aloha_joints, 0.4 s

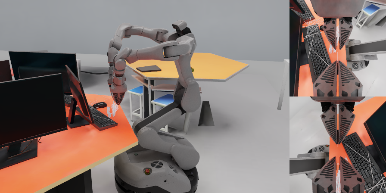R joints 34 -34 -112 -107 72 -48 26, 315 42 127, 1 38 -93, 100 -4 0, 14. L joints -32 61 110 -115 -42 40 -53, 319 117 137, -1 -37 -93, -100 3 0, 1. Base. Camera 621 1833 814, -26 -90 -34, -96 27 0
[-0.559, 1.066, 1.922, -2.012, -0.728, 0.694, -0.929, 0.01, 0.596, -0.587, -1.949, -1.863, 1.265, -0.834, 0.460, 0.11, 0.000, 0.000, 0.000]

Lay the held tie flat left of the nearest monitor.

[-0.575, 1.181, 1.968, -2.001, -0.658, 0.662, -0.979, 0.00, 0.672, -0.682, -1.998, -1.918, 1.166, -0.810, 0.593, 0.14, 0.000, 0.000, -0.001]
